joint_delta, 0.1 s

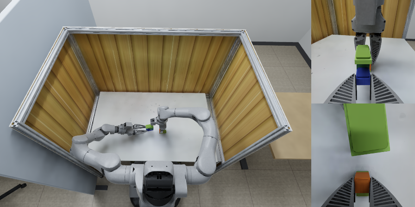R joints 21 -20 -114 -97 49 -60 35, 453 -38 43, 0 0 -100, 100 8 0, 33. L joints 2 67 124 -84 -61 -39 -38, 441 99 88, 19 -91 -38, -98 -20 0, 30. Camera -135 21 1416, 53 -1 -85, 1 -100 1

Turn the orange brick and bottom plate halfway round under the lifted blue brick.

R522499484486484523522467 L500500500500500500500470
